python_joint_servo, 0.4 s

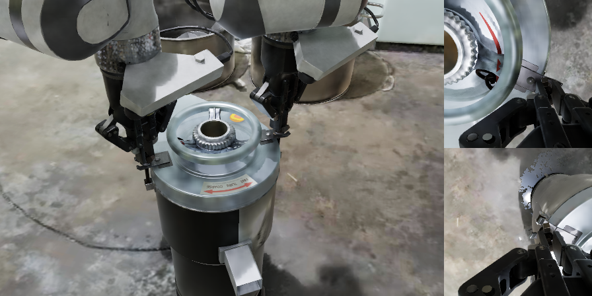R joints 32 28 -10 -139 18 167 -34, 452 -142 -24, 2 1 -100, -64 77 0, 13. L joints -24 26 -4 -144 9 170 -77, 393 84 -26, 0 0 -100, -63 77 0, 13. Camera -130 -3 428, 75 -5 -66, -8 -100 -1
right.servo_j([0.565, 0.484, -0.167, -2.424, 0.307, 2.919, -0.597])
right.gripper.move(0.013)
left.servo_j([-0.419, 0.446, -0.062, -2.505, 0.163, 2.959, -1.348])
left.gripper.move(0.013)

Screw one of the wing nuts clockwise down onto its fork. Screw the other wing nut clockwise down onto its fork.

right.servo_j([0.827, 0.522, -0.374, -2.401, 0.590, 2.835, 0.296])
right.gripper.move(0.012)
left.servo_j([-0.169, 0.472, -0.252, -2.488, 0.490, 2.928, -0.506])
left.gripper.move(0.012)
